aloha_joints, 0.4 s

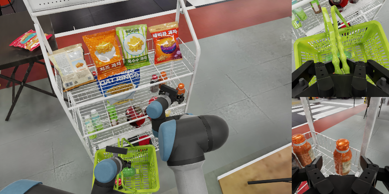R joints -190 -27 79 -201 -129 21, 819 -422 775, 54 -74 -41, -81 -59 -1, 77. L joints -217 -51 123 -189 -86 -6, 563 5 701, 41 -23 -88, -50 -86 0, 0. Camera 160 24 1656, 60 -23 -77, -37 -93 -1
[-3.795, -0.898, 2.138, -3.298, -1.508, -0.113, 0.00, -3.321, -0.463, 1.377, -3.505, -2.250, 0.374, 0.91]

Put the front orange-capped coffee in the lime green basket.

[-3.795, -0.898, 2.138, -3.298, -1.508, -0.113, 0.00, -3.274, -0.287, 1.096, -3.365, -2.521, 0.492, 0.91]
